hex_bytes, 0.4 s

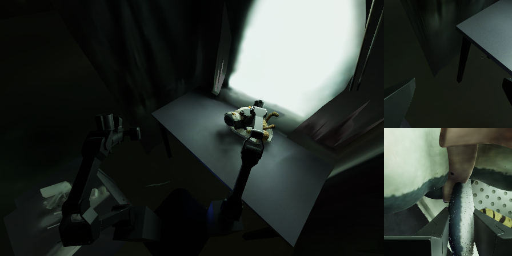R 357 768 649, -5 90 42, 98 -4 21, 15. L -341 581 452, -6 65 76, 100 1 7, 86. Camera 871, 0 77 63, 100 0 0

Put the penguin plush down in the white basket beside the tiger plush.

7B67F88A17FE8067FBFFF800800800800800800000
